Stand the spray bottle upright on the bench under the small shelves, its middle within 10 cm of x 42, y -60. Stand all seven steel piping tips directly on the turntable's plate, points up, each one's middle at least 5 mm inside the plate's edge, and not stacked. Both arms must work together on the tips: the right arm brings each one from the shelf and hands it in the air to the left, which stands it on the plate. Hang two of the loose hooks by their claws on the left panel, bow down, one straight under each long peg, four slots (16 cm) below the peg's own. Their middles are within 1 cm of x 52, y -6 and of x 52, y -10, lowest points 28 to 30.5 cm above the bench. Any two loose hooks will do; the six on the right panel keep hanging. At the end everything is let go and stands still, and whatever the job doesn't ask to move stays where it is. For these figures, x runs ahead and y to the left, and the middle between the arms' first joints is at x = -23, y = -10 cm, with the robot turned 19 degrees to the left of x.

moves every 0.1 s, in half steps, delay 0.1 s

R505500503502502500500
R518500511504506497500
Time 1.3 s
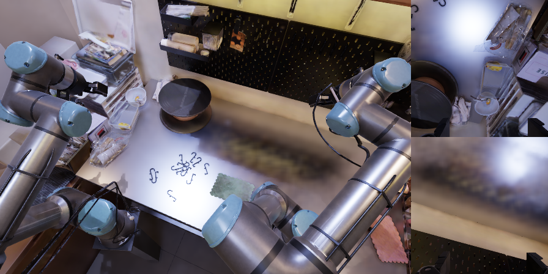C556 R608659391502587550400501503087 L400658404504587548400502505088

R541500522509514496500
R566502536515522493500
R591502547522530489500
R611500555528536488500
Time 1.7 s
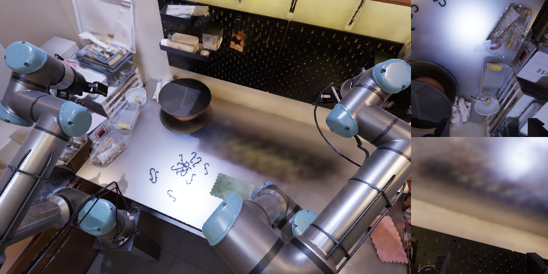C556 R612658393506585553400503507087 L400658404504587548400502505088

R626498558534542487500
R636494557540546486500
R638490550544548485500
R635486542546548485500
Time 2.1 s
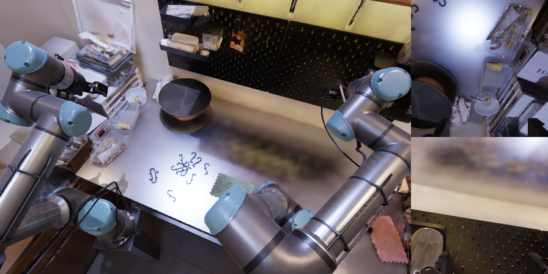C556 R627658400520576562403506524087 L400658404504587548400502505088

R627482532546546487500
R615480522546544487500
R598480513545538489500
R583482506541532490500
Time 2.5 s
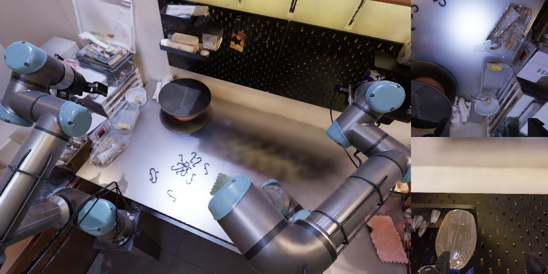C556 R642656405537562569410505544087 L400658404504587548400502505088

R564484502533526491500
R545490499525520493500
R528494498516512497500
R518498498510508498500
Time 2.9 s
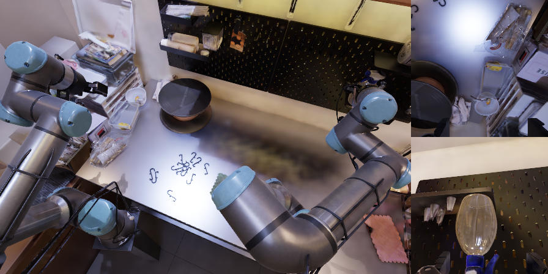C556 R650654405548549573416501554087 L400658404504587548400502505088

R510500498
R506500499
hold
hold
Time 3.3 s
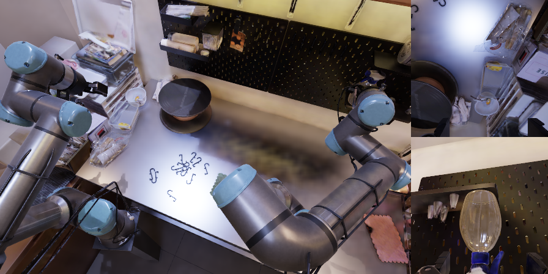C556 R652653405550547573417500556087 L400658404504587548400502505088

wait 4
R505510507
R511518512
R516526519
R514526520
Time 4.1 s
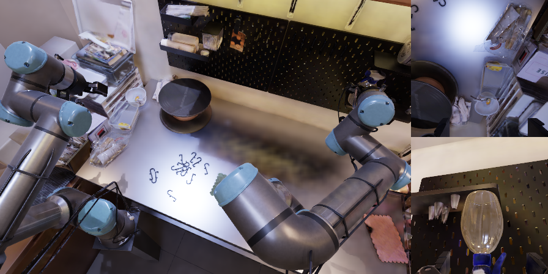C556 R653654405550547573418500557087 L400658404504587548400502505088

R515528522
R517530523
R517532525
R516528521
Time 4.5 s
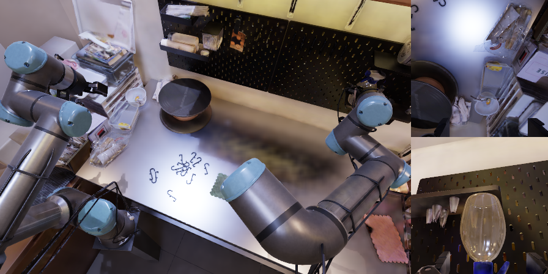C556 R655658408550547573418500557087 L400658404504587548400502505088

R517528523
R517530523
R519532525
R516528521
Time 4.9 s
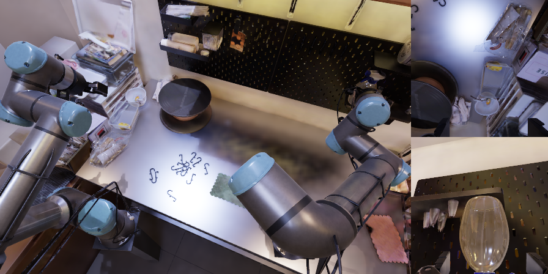C556 R657661411550547573418500557087 L400658404504587548400502505088

R517528523
R517528525
R518528527
R517524525
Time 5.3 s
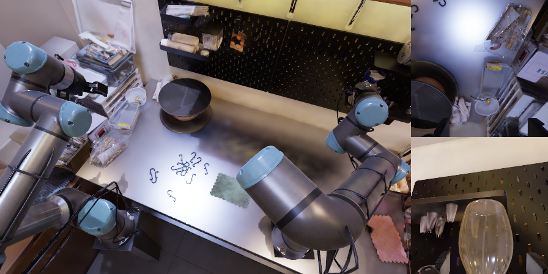C556 R660665413550547573418500557087 L400658404504587548400502505088

R517522525
R515518525
R515516525
R515514524
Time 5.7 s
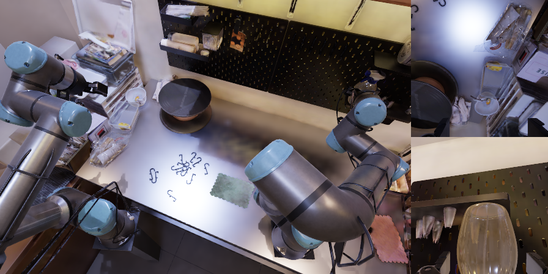C556 R662668416550547573418500557087 L400658404504587548400502505088

R515514524
R510510518
R509508516
R507506517
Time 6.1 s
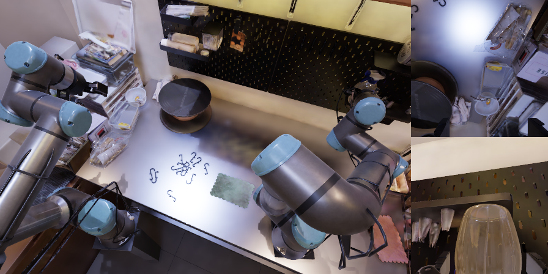C556 R664670419550547573418500557087 L400658404504587548400502505088

R507506515
R507506515
R507506515
R507504513
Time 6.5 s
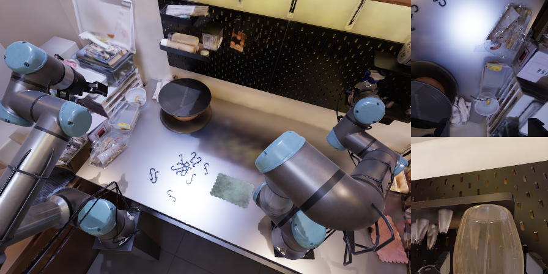C556 R665671420550547573418500557087 L400658404504587548400502505088

R507504513
R506502511
R504502511
R504502509
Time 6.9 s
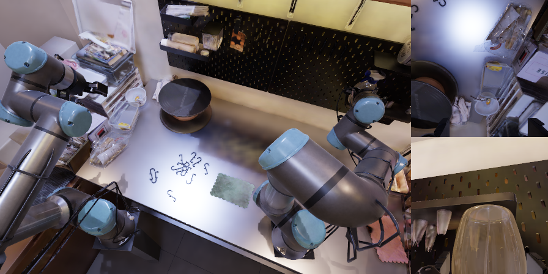C556 R666672422550547573418500557087 L400658404504587548400502505088

R504502509
R504500507
R504500507
R501498506
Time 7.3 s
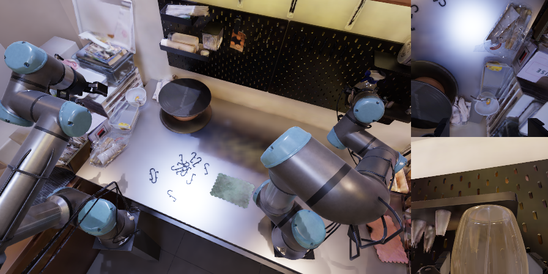C556 R666673423550547573418500557087 L400658404504587548400502505088

R501498504
R498498502500498500460
R498496502500498500460
R498496502500498500460
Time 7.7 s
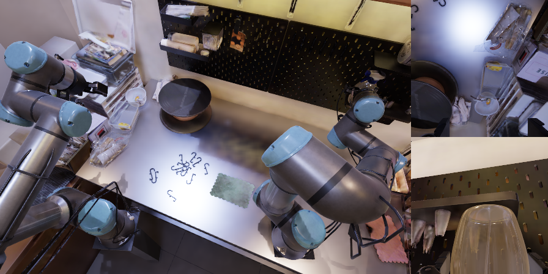C556 R666673423550547573418500557087 L400658404504587548400502505088

hold
R500498500500500500460
R500498500500500500460
R500492498500502500460
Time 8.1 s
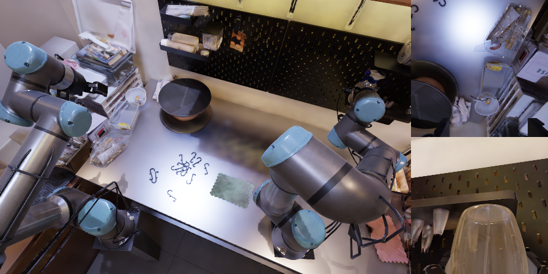C556 R666673423549547573417499556080 L400658404504587548400502505088

R500486498
R500486498
R500488500
R498492500
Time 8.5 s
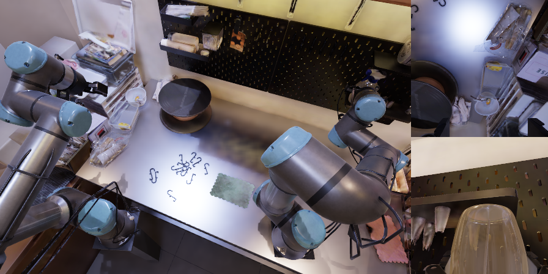C556 R667672423550547573417500556080 L400658404504587548400502505088

R498494500
hold
hold
R496498491
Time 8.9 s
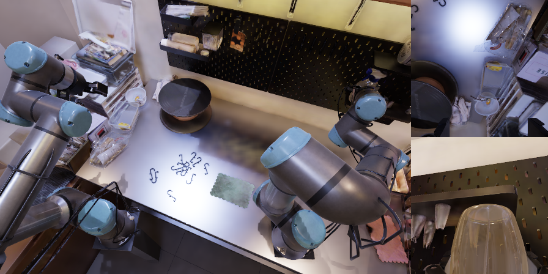C556 R666671423550547573418500557080 L400658404504587548400502505088

R491496465
R480496431498498500490
R466502391
R447510360496498501490
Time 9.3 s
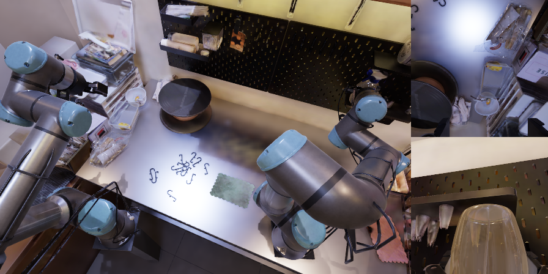C556 R665670420550547573417500556080 L400658404504587548400502505088

R429524341
R413542338
R402562346
R400580367
